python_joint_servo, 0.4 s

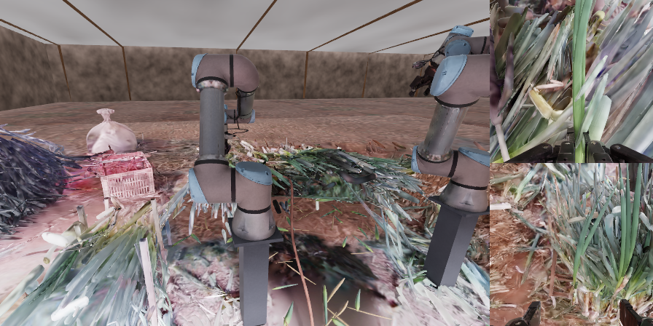R joints 46 -127 110 -95 -70 -42, 375 -501 563, 49 0 -87, -4 100 -2, 88. L joints 81 -57 90 -121 -89 -38, 666 487 187, -2 2 -100, -49 87 3, 11. Camera -711 627 628, 93 -19 -32, -20 -98 0
right.servo_j([0.797, -2.217, 1.927, -1.653, -1.223, -0.736])
right.gripper.move(0.088)
left.servo_j([1.417, -1.002, 1.571, -2.110, -1.552, -0.659])
left.gripper.move(0.011)

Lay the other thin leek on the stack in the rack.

left.servo_j([1.464, -1.175, 1.552, -1.911, -1.549, -0.595])
left.gripper.move(0.000)
